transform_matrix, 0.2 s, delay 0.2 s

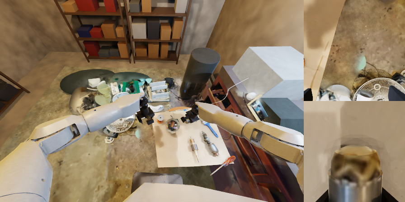R 583 -261 22, -1 0 -100, 90 44 -1, 43. L 501 114 163, -21 -12 -97, -49 87 0, 74. Base. Camera 158 61 907, 57 2 -82, 4 -100 0
right matrix: -0.435 0.900 -0.008 0.583 0.900 0.435 0.002 -0.261 0.005 -0.007 -1.000 0.022; gripper: 0.043
left matrix: -0.847 -0.485 -0.215 0.501 -0.471 0.874 -0.116 0.114 0.244 0.003 -0.970 0.163; gripper: 0.074
base: 0.000 0.000 0.000

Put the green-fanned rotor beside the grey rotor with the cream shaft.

right matrix: -0.448 0.893 -0.039 0.565 0.894 0.449 -0.002 -0.257 0.015 -0.036 -0.999 0.044; gripper: 0.000
left matrix: -0.847 -0.486 -0.215 0.501 -0.472 0.874 -0.115 0.114 0.243 0.004 -0.970 0.163; gripper: 0.076
